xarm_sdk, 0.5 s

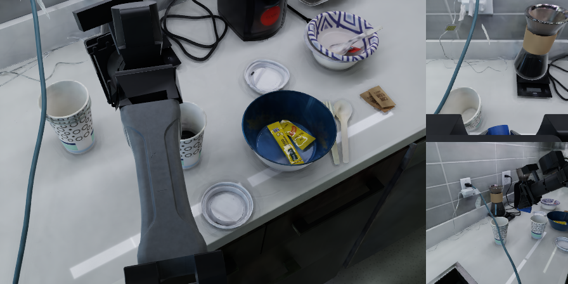R 469 325 199, 54 67 -52, 78 -63 -1, 28. Camera -2 -5 813, 54 19 -82, 33 -94 0
arm.set_servo_cartesian([469.0, 325.2, 198.9, -179.1, -58.9, 50.1])
arm.set_gripper_position(326)

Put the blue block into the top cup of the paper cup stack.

arm.set_servo_cartesian([433.8, 419.1, 200.3, -179.0, -62.9, 43.7])
arm.set_gripper_position(266)
